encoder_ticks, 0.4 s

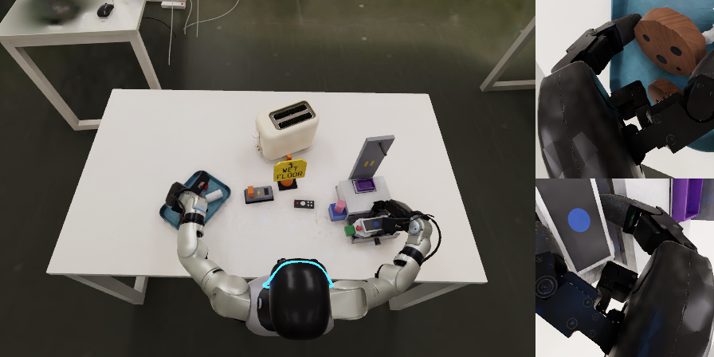R joints -20 -57 -8 53 -12 -37 53, 275 -304 63, -20 50 -84, 96 28 -6, 46, tips 3 55 133, 1 111 128, -40 45 61. L joints -46 48 -41 42 -23 54 8, 384 315 32, 28 -39 -88, -62 -77 14, 64, tips -7 -48 133, -8 -122 135, -41 -42 56. Camera -120 48 1046, 50 1 -87, 1 -100 0
1822,1400,1962,2654,1913,1622,2651,46,3,55,133,1,111,128,-40,45,61,1529,2598,1580,2522,1782,2659,2136,64,-7,-48,133,-8,-122,135,-41,-42,56

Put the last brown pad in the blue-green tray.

1855,1363,1931,2521,1967,1724,2721,0,3,55,133,1,112,128,-40,45,61,1529,2598,1580,2522,1782,2659,2136,20,-7,-48,133,-8,-122,135,-41,-42,56
